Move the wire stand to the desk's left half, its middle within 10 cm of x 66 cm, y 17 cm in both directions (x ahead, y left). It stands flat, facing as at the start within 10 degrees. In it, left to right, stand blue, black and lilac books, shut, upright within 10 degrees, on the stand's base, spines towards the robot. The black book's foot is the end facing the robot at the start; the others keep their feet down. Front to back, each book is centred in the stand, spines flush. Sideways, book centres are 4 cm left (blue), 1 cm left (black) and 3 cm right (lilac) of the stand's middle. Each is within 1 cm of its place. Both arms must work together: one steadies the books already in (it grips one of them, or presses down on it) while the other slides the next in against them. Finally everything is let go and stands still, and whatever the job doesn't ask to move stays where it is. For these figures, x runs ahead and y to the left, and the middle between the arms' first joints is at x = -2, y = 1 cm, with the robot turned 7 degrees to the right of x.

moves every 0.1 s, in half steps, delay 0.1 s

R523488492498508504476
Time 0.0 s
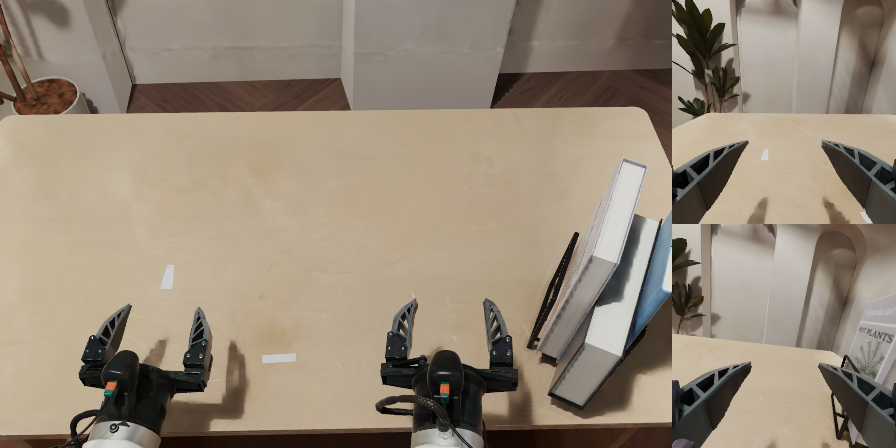C553 R530669349512504599598484488080e529665205 L441683353508508599600496493084e431665211

R545474486497514508475
R555464481495516510486
R557466481495516508500
R557464481497518508500
R557466481497518510500
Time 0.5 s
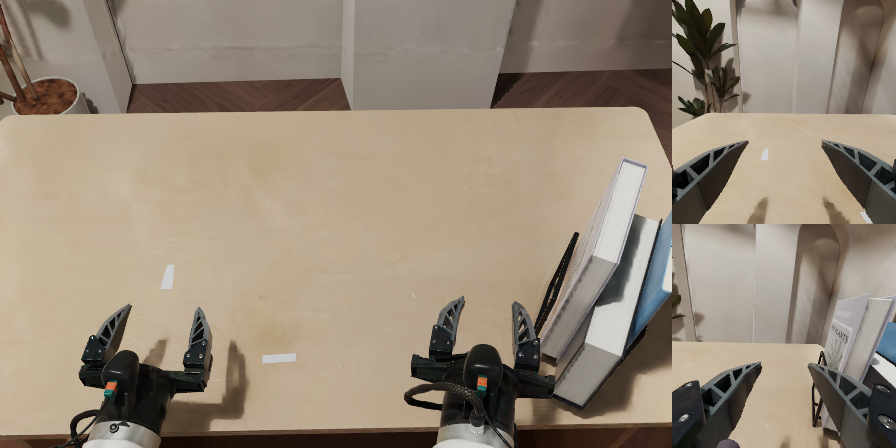C553 R542663345525510596597490476061e526665204 L441683353508508599600496493084e431665211

R555466481497516510500
R557466481497518508500
R553466483497516508500
R543468488499512508500
R535474491499510506500
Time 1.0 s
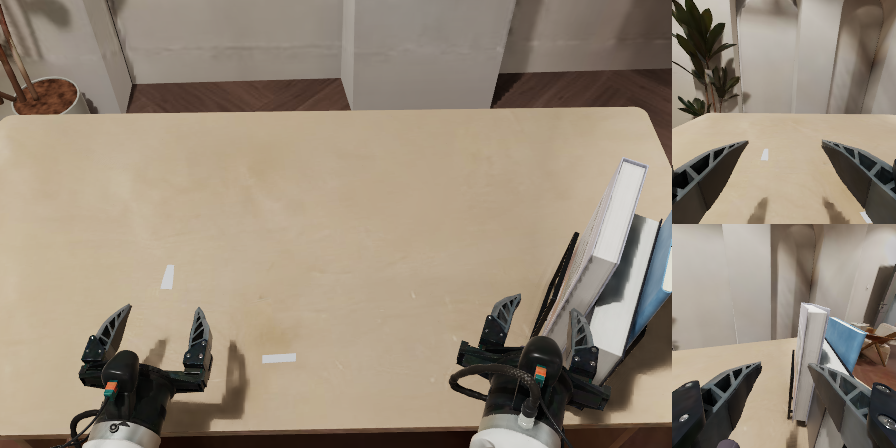C553 R555656341536516592593497464061e523665205 L441683353508508599600496493084e431665211

R520484494498506502500
R516484495500506502500
R518486494500506504500
R518486496500506504500
R516488497
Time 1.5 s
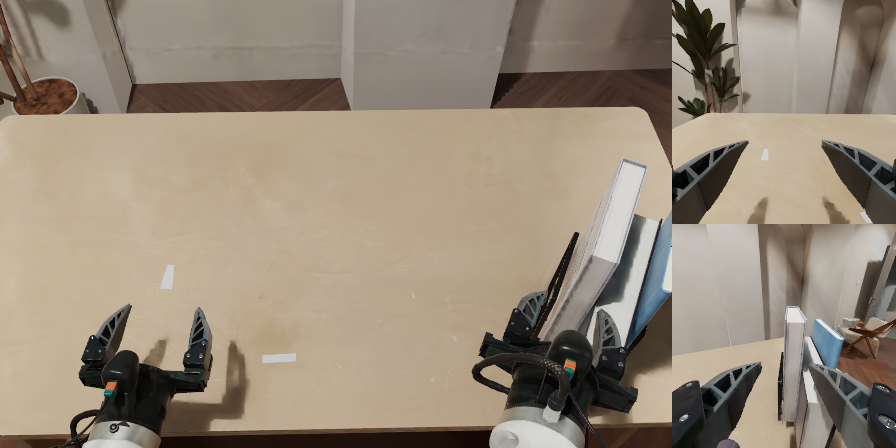C553 R560653339541519589591499459061e521665207 L441683353508508599600496493084e431665211

R514488497500504502500
R514490495500504502500
R512488495500504502500
R512492497498504502500
R506492499
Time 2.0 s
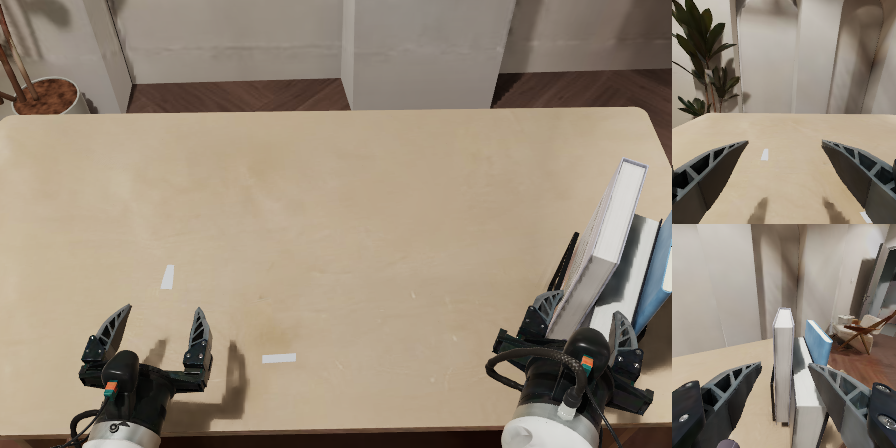C553 R563651338543521588590500456061e521665208 L441683353508508599600496493084e431665211

R502494500
hold
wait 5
R510506523502502502500
R520512544
R523516554
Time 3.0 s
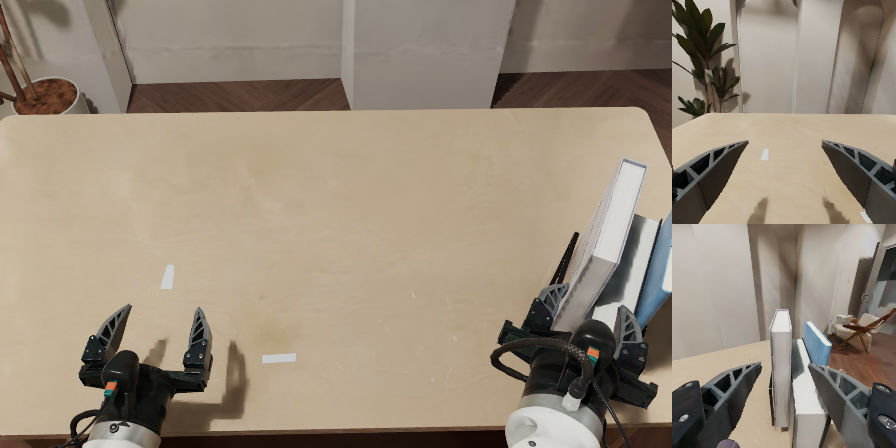C553 R565652344544520587589501455061e521666214 L441683353508508599600496493084e431665211

R525512554500502502500
R522510544
R517508537
R512506525
R507504515
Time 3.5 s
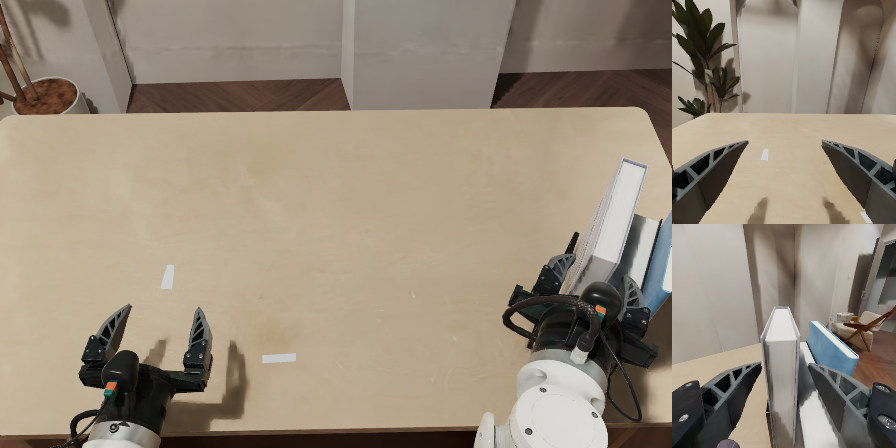C553 R569654353545521587589502454061e523667223 L441683353508508599600496493084e431665211

R505502508500500498460
R502502502500500498460
R500502500500500500460
R502504500500500500471
R502502500500500500472
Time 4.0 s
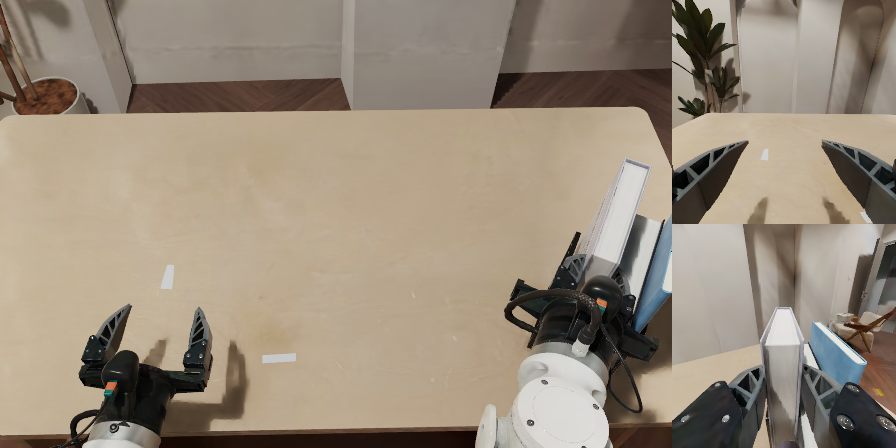C553 R570654353545520587589502454030e524667225 L441683353508508599600496493084e430665211

R502502500500500500472
R500476502 L504488500498510502475
R498448502 L508478497498522504475
R500422504 L502472498499522506487
R501408506 L502478496497520506500
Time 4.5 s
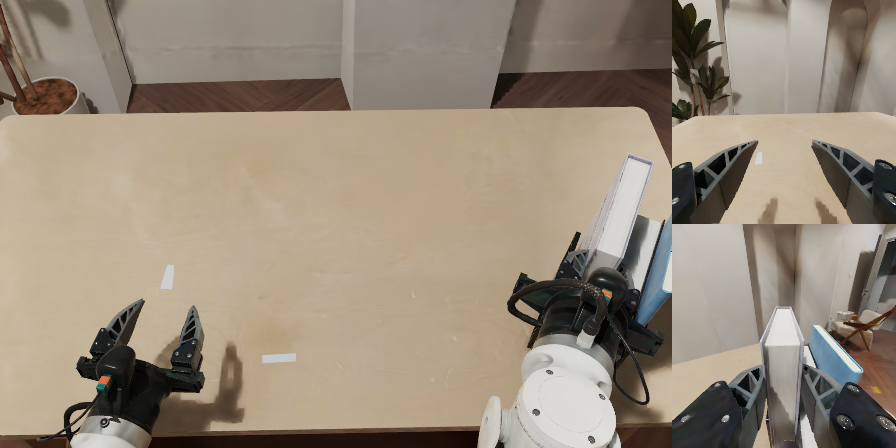C553 R570646354545523587589502454030e524667229 L443679352521511597598498479060e425665211

R501422506 L502480498498516504500
R501422506 L500480500500516504500
R501420506 L504478500498518504500
R501422506 L502480500498516504500
R484426503506488497490 L504476500500518504500
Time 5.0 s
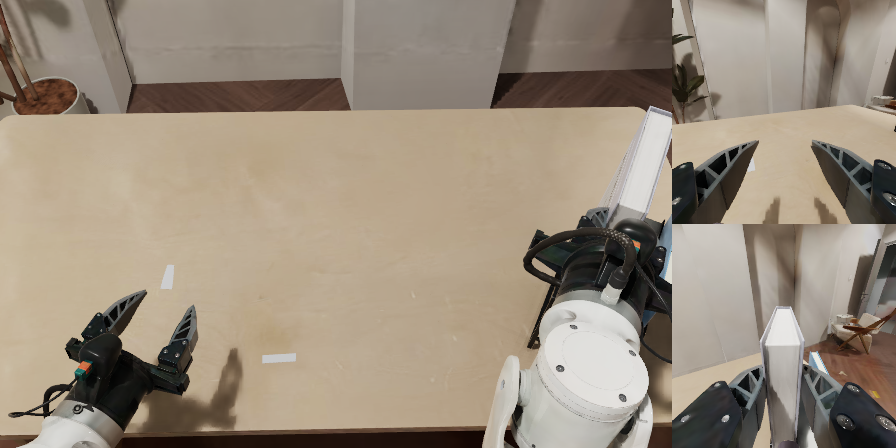C553 R569630355543522587589502455030e528666237 L444675352536514592593500463060e415664213

R468428499504478498490 L504474500499522506500
R455446496506470497490 L504468500499524506500
R449472492504464498490 L504466500499526506500
R451498488500464498490e581500459 L504468500499526506500
R451502486500464498490 L502468500499524506500
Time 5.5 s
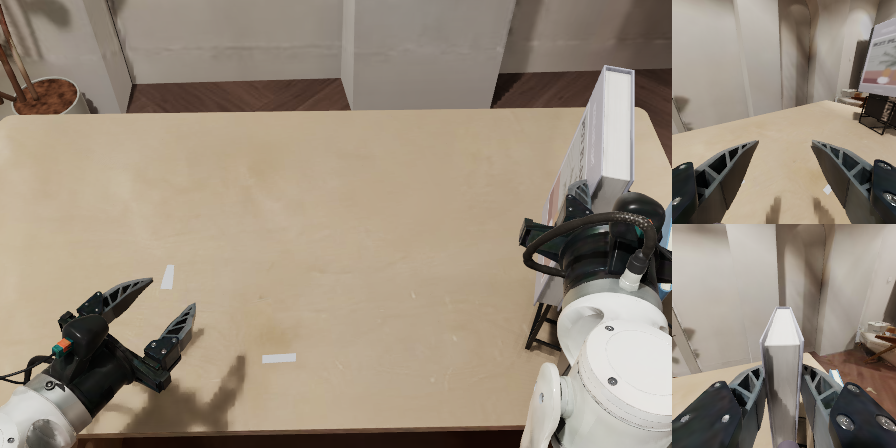C553 R558623354518521596598502481030e538665237 L447669351554517582583502444060e406662219

R449502488502464498490 L504472500499524506500
R451502488502464498490 L504472500499524506500
R451502488502464498490 L502472502499524506500
R451502488502464498490 L502470502499524506500
R451508490500464498490e568474476 L502470502499524506500
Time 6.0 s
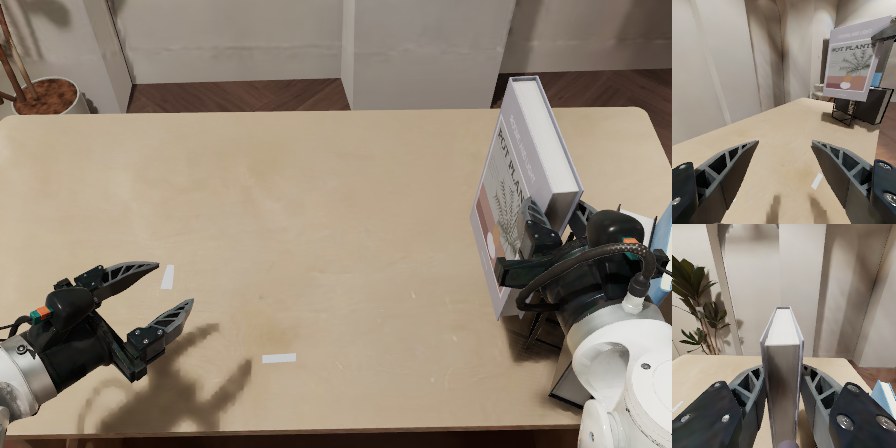C553 R541625351480520596598502520030e555662229 L449661349572523565566504425060e395658229

R451508490502464498490e571470480 L504470500499526506500
R449510490502464496490 L506472499497526506500
R447510490500464498490 L506472501497524506500
R447508490500464500490 L506472501499524506500
R447504492500464500490e551464512 L506472499499524506500
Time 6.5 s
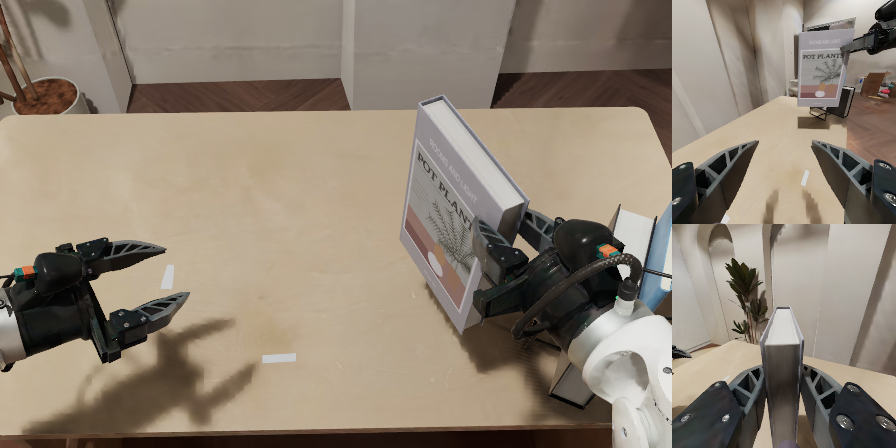C553 R529628349452520585587501549030e567655227 L451655348584527548548505413060e388653241

R447504492500464498490e550462518 L506472499499524506500
R449506490502462496490 L506470499499526506500
R447504490502462500490 L504470502499526506500
R449504492502464500490 L504470502499524506500
R447504492502464500490 L506470501496524504500
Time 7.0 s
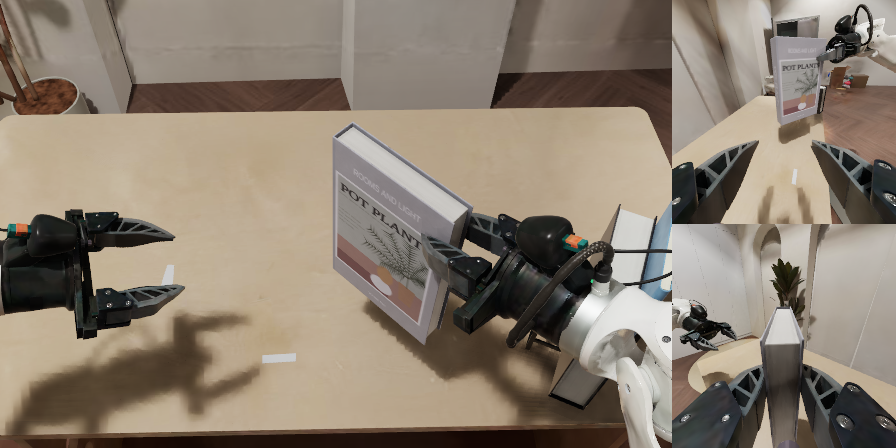C553 R514630346426521564566501576030e576648234 L453648347591533526526504404060e384645254

R447504492500462500490 L506470501496524504500
R447502492500462498490 L506470501499524506500e489450553
R449502494502464498490 L506470501499524506500e487446553
R470498499502480500490 L500486502499514506500
R472498498502482502490 L502486502500512504500
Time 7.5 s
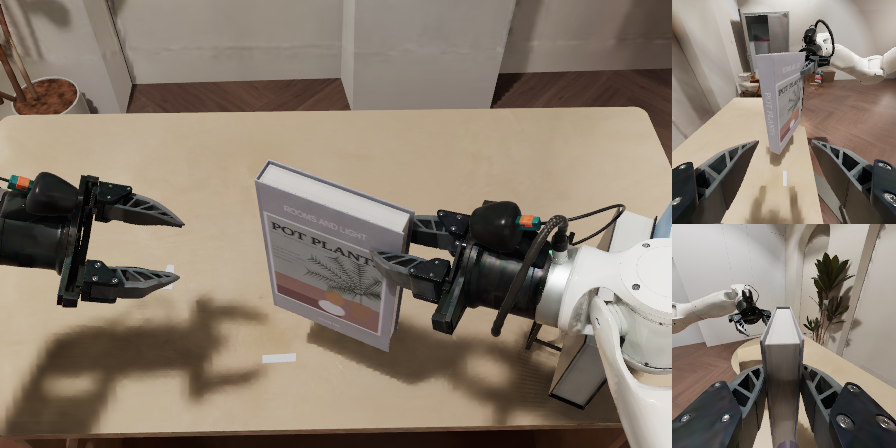C553 R502632343411522539540501591030e577643245 L454641347593537507506502400060e383635266

R465498493502476502490 L504484498498516502500
R465498495500478500490 L506480501498516502500e495458533
R480496500502488500490 L504490504500508502500e485460517
R484496499502488502490 L496496502500506504500
R482498498500486502490 L500494498498508502500
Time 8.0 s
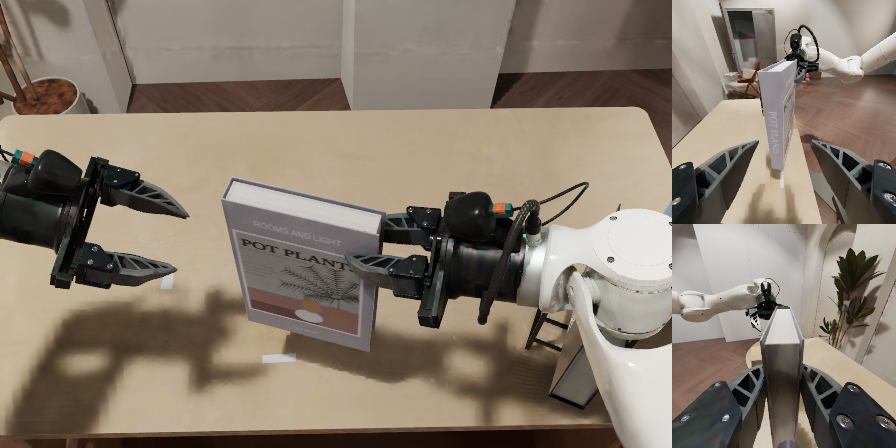C553 R496633342405522524525500597030e574642253 L455639346592539496495501400060e382628272

R482496498500488500490 L502490502500508502500
R482496498502490500490 L502492502500506502500e493468515
R484496497502490502490 L502492500500506502500e489462511
R484496497500490502490 L498496500498506504500
R484496499502490500490 L500494500498506502500
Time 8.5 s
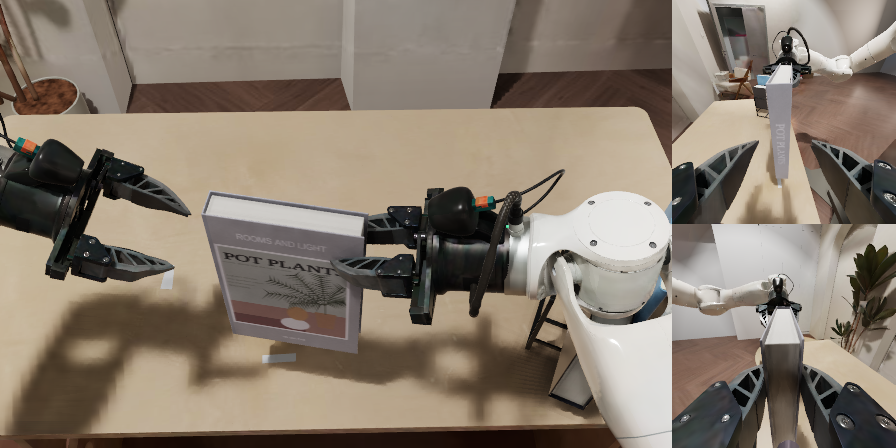C553 R492634341403522514515501599030e572641257 L455636345591540489488500401060e382623275

R490494499502494500490 L502496502
R496494500 Le496486502
R498494500 Le494488501
R498494498
R498494498
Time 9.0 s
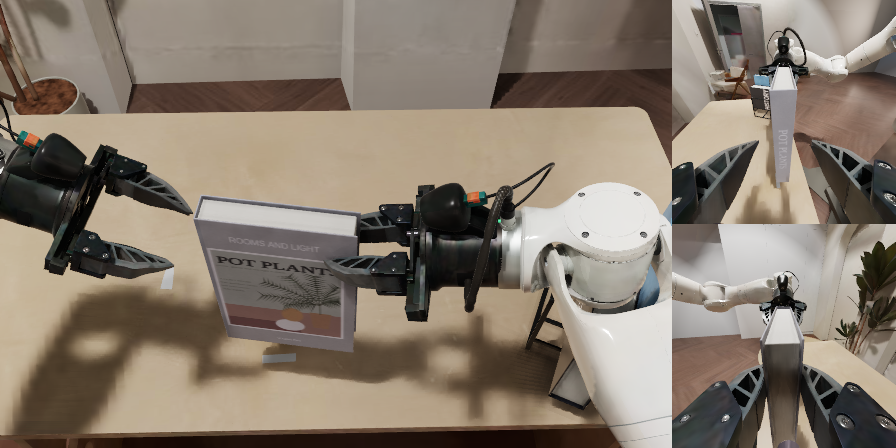C553 R491634341403522513514500599030e572640259 L456636346591540488487500401060e382621277

R498494498
R498496498
R498496500
hold
hold
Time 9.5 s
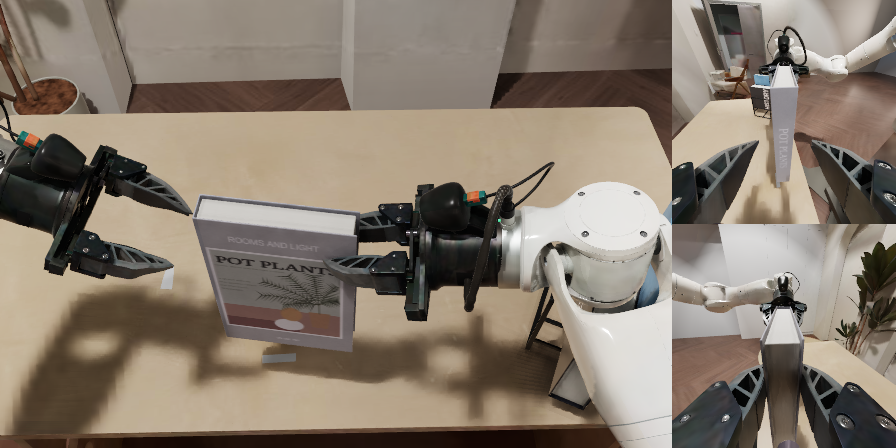C553 R491633341403522513513500599030e571640259 L456636346591540488487500401060e382621277

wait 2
L524510498
L548522494502502500500
L561530487
L561530489502502500500e506504503
L551524490e502498504
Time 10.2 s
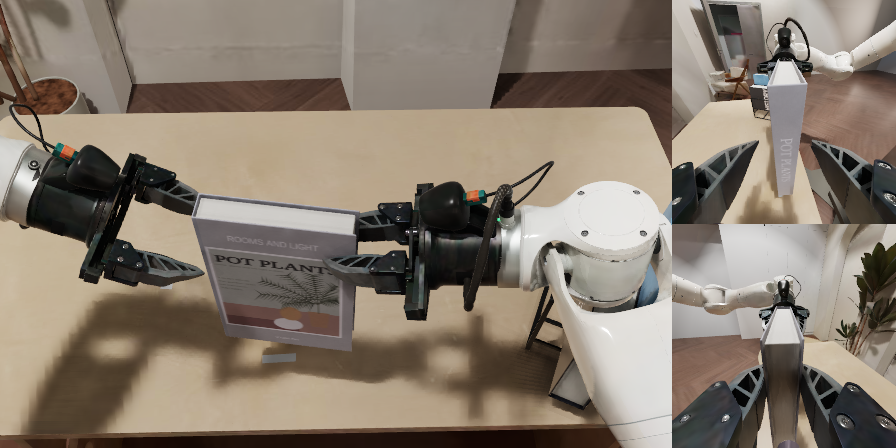C553 R491633341403522513513500599030e572640259 L466641345591540489487502401060e384623277

L539520489
Re510490499 L526510494
Re512490499 L518508494
R504504500 L508508497500502500460
L506504496500502500460
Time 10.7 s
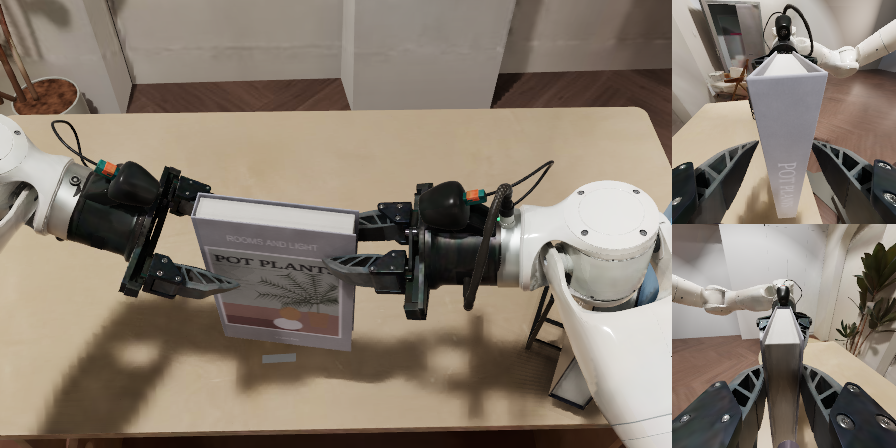C553 R491633341403522513513500599030e573639259 L472643344591540488486502401038e385623278

L504502498498500500460
L502502498498500500470
L502502498500500500469
L502502500500500500469
R498500498500500500532
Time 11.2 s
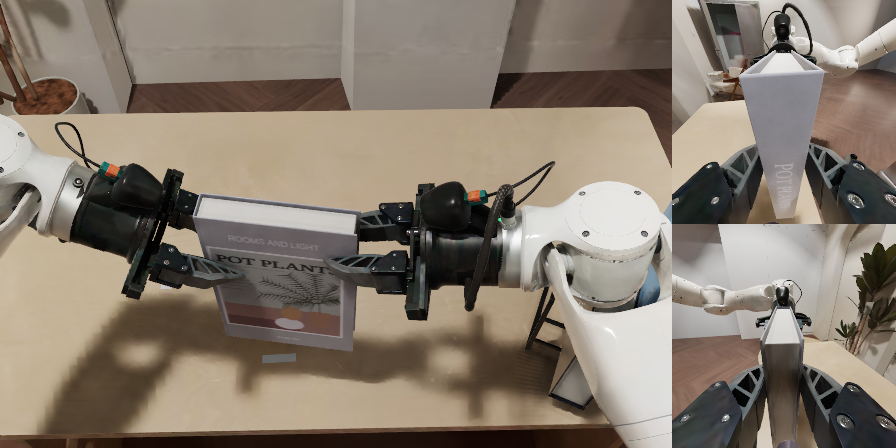C553 R491633341403521513513500599032e573639259 L472644344591540488486502401031e385624278

R498498500500500500532
R500502500500500500526
R502504502500500500507
R502504502
hold
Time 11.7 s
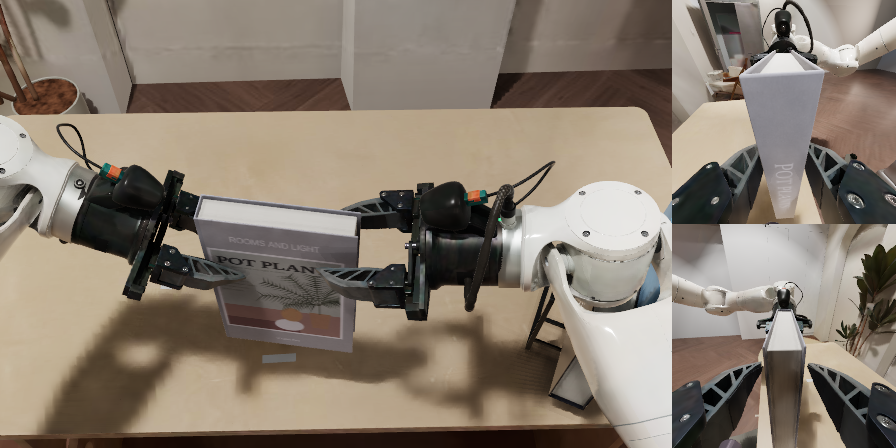C553 R491633341403521513513500599060e573638259 L472644344591541488486502401031e385624278

hold
R526494498
R554488493
R570486494 Le492484503
R570488494500504500500 Le490480503
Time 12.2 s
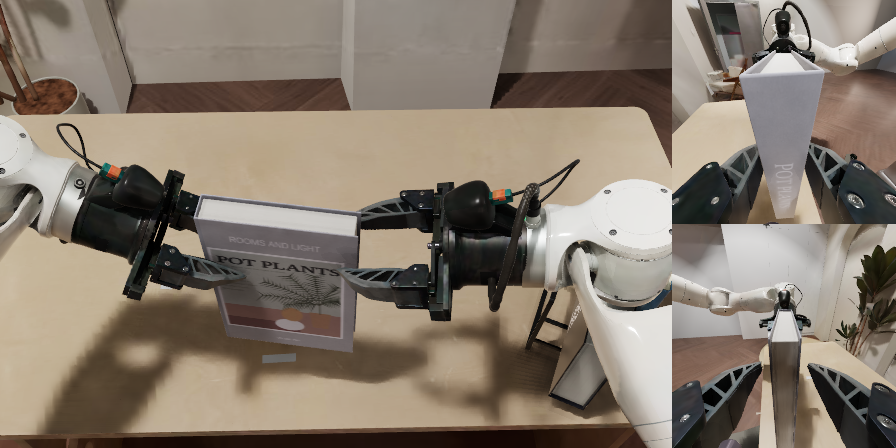C553 R499631339403521512512500599060e577637255 L473643344591539488486501401031e384624277

R563500491498516500500 L507510515500484502490
R557512487498528498500 L522516528500470500490
R538526481496532498510e542498408 L526522526500466500490
R526530480496534498510e534498407 L526522526500466498490
R520534476496534496506 L526520524498466498490
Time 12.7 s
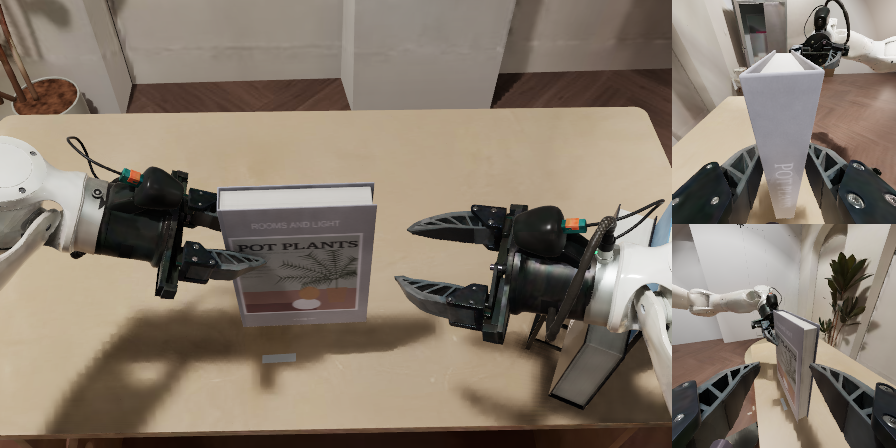C553 R512634338409522536537501593069e585636239 L477647352591540512512503401031e382625274

R518532476496536498500 L528522524498466498490
R518532476496536498500 L530520524500468498490
R518532474494534499500 L532520525498468498490
R520530476496534498500 L536520527498468498490
R520528478496534498500 L539520529500468498490
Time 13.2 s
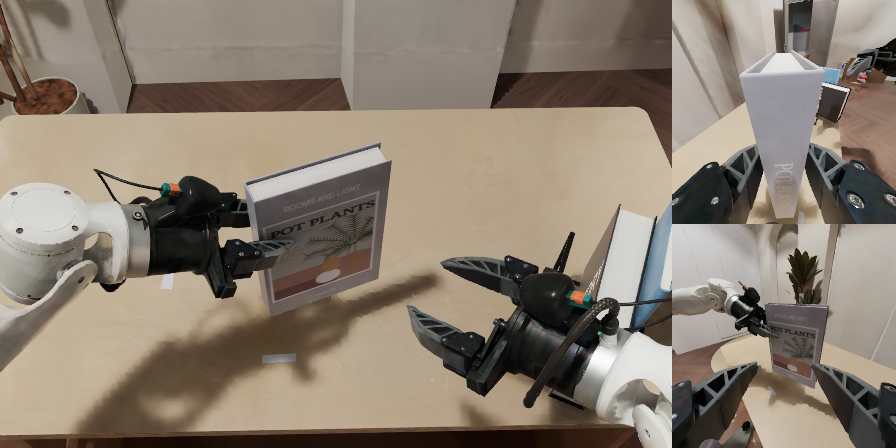C553 R518641334427525564566503575070e585638218 L483652362581541541544502410031e385633271

R520530478496534500500 L541520529500468498490e542546500
R522530480496536500500 L541520533498466496490e552550504
R526532480494536501500 L543520536498468496490
R529528481496534500500 L545520538500470498490
R531530483496534498500 L546520542500468498490
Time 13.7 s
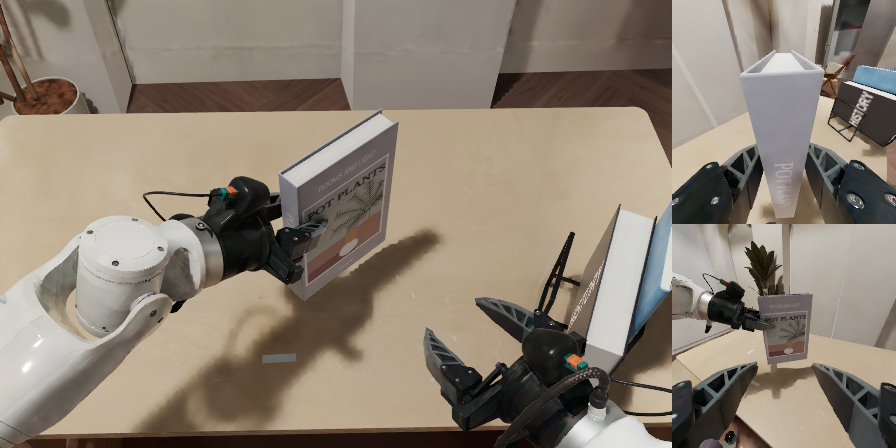C553 R526649330453528583587504548070e577643201 L491657373564540566571502430031e398643272

R533532485496536500500 L546522542498470498490
R535532485498536500500 L548520544500472498490
R537534485496534500500 L546518546500474498490
R541534488496534500500 L548514546500474498490
R547536490496536500500 L546512548502474500490
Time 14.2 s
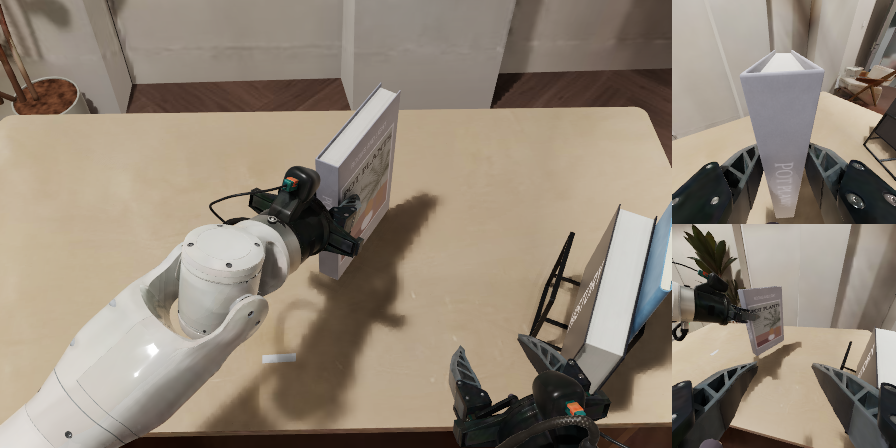C553 R539659328487532594599503512070e565648190 L500663388540540582590500456031e422648277

R547536490496536502500 L548510548502474500490
R549536492498534500500 L546512550502474500490
R552538494498534500500 L546510550502476500490
R554540493496536500500 L542510549502476500490
R550534494496532500500 L531510537502480502490
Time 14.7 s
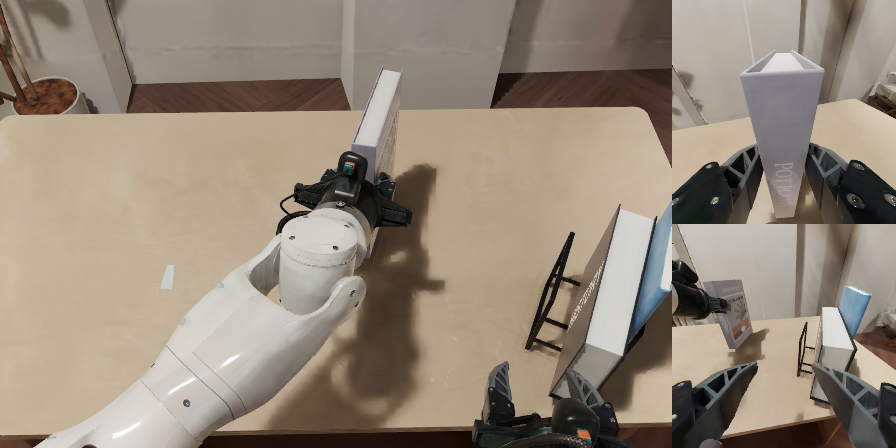C553 R554668325519534592598502479070e554652188 L509669400520540589598499479031e442643282

R540528497498526500500 L522510526502488502490
R532522499498522500500e463518509 L514506521502492502490
R516512501500512502500 L507496513504496502490
R514510499500510502500 L505490510
R520512498500512500500 L501492506
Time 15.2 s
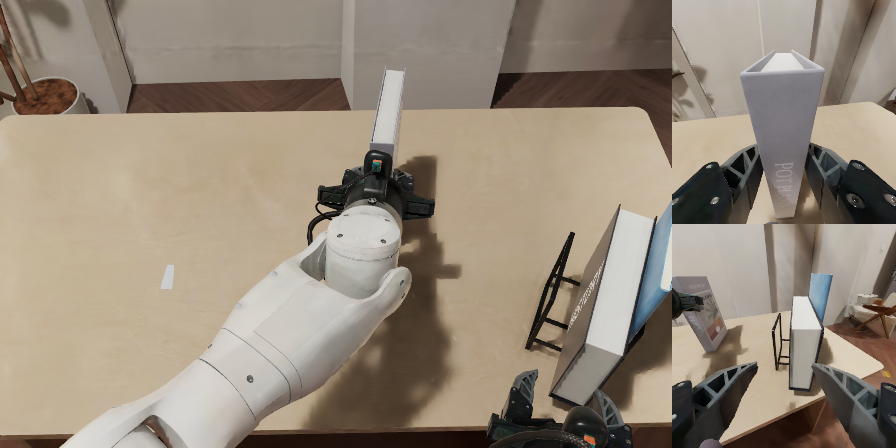C553 R560672325532535588594502465070e547656189 L511673403515541590599499484031e452637284

R516510501500510500500 L500494504
R514508501500508500500 L500496504
R512508499500508500500 L500496504
R512508499498508500500 L502498504
R512508501498508500500 L500500502
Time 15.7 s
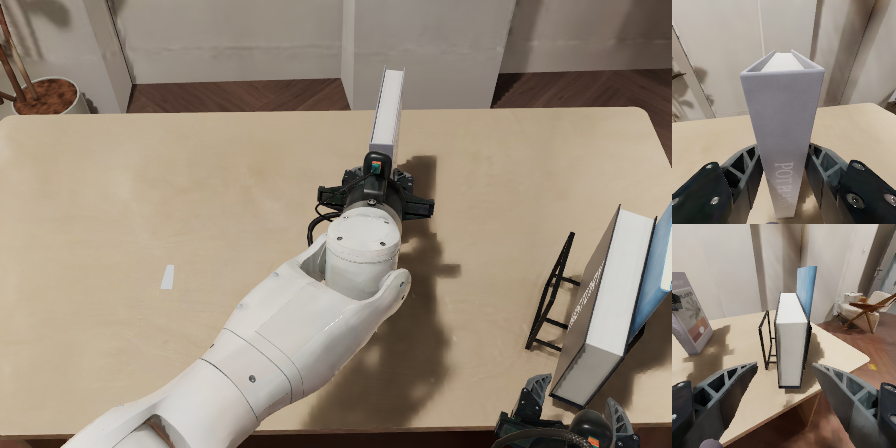C553 R564675324539536585591502458070e544657190 L511673403515540591599499484031e453637284

R512506501500508500500 L500500502
R506504499 L500500502502500502519
L498500502500500504519
L498498502500500504516
L500492502
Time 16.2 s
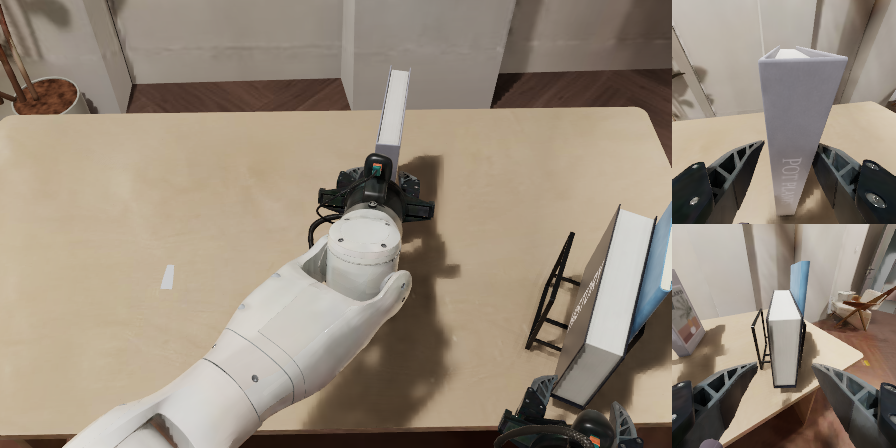C553 R565676324542536583589501455070e543658191 L512674403515540590599499484049e453637284

L498492502
L498494502
L496496502
hold
hold
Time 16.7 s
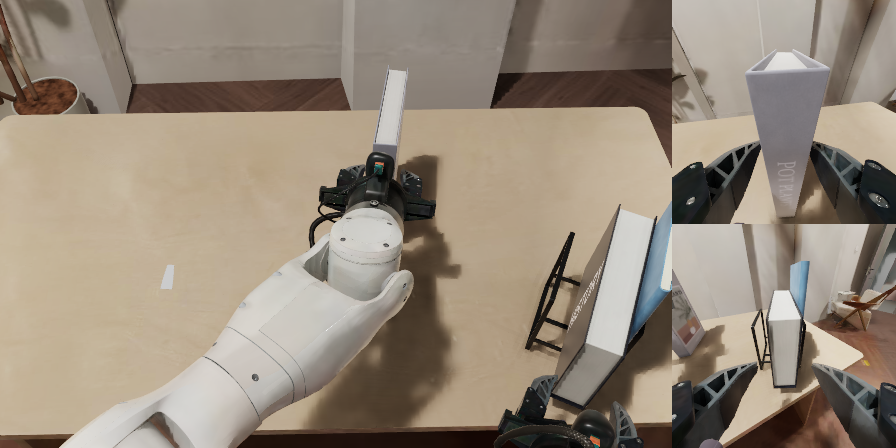C553 R565676324542536583589501455070e543659192 L511673403515540591599500484049e453636284

hold
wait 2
R512510523500496500500
R524520546500494500500
R533520553500496498500
R531520554500496498500
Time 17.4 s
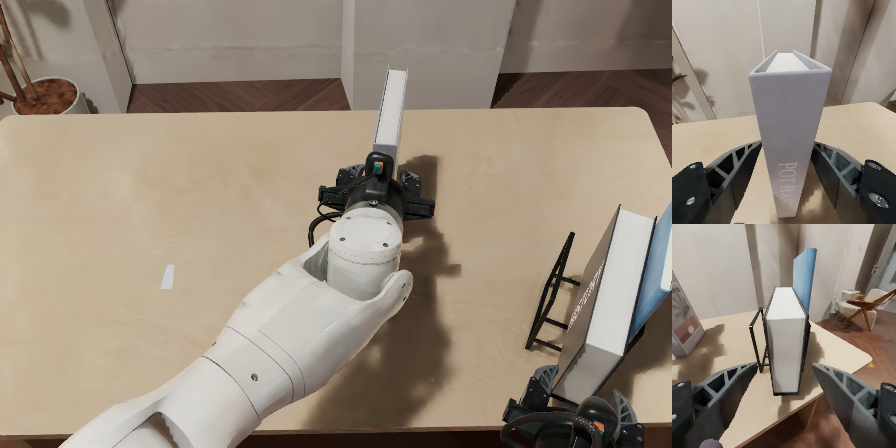C553 R569679331539536584590502457070e545660197 L511673403515539591599500484049e453636284

R526516546
R523512536
R514508525
R509504515
R503502508500498500460
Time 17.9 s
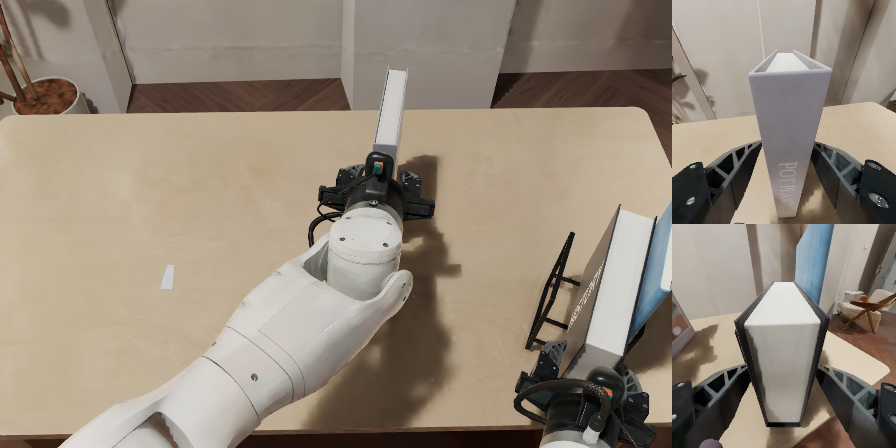C553 R573683339539536585591501458070e548662205 L511673403515539591599500484049e453636284

R500500502500498500460
R502500500500500500460
R502498500500500500460
R500498500500500500460
R500498500500500500460
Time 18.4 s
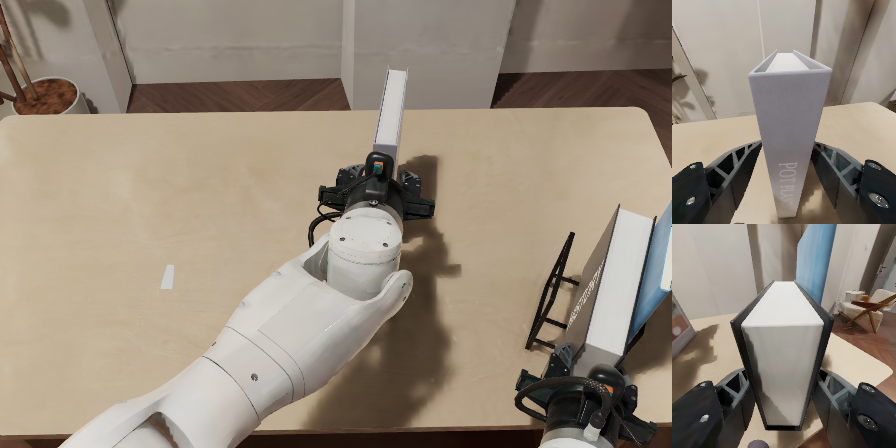C553 R573683340538536585591501459045e548662205 L511673403515539591599500484049e452638283

R494472499 L496494474
R486446497 L491486447
R483426491 L495490436
R485420483 L495490442
R488432483 L496492454e468528481
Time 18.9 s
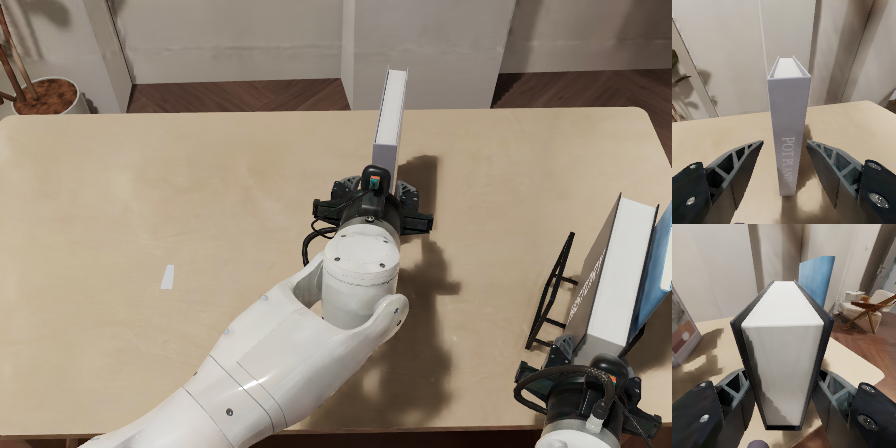C553 R570672337538538585591501459045e548662205 L509669393514539591599501484049e445646279

R488434483 L488496457499502494500e464528479
R486430479 L480496456497502490500
R488432481 L478500460495500490500
R481436484504498502490 L475500466495502486520
R473434484502496504490 L469502467494504482520
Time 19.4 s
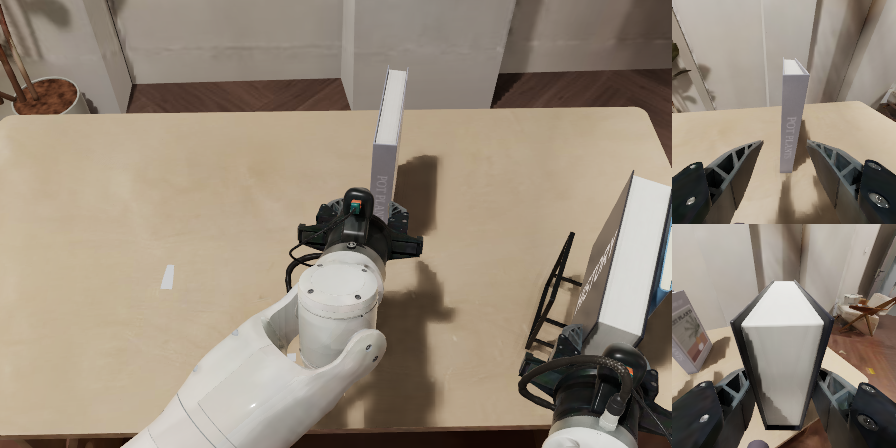C553 R566656332537538585592501460045e545663206 L505668382520540589598491482063e435654272

R477446492 L472504478495502488511
R466456503503496508490 L474504476495502486500
R444466507497492514490 L469502469494504480500
R431464514500488518490e486512547 L457506464492502479500
R431472518500488518490e494508547 L457504464492502479500
